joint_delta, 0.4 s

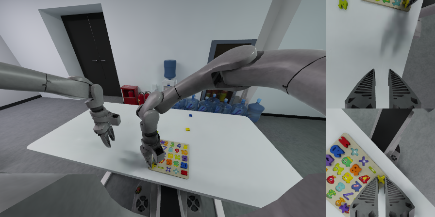R joints 16 -2 -121 -93 -11 32 53, 93 88 25, 0 0 -100, -55 83 0, 21. L joints -44 65 149 -111 -25 31 -58, 198 358 87, 0 0 -100, -100 0 0, 45. Base. Camera -238 26 581, 87 0 -50, 0 -100 -1

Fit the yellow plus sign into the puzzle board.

R499500500498497498499495 L500500500500500500500499 B500500500
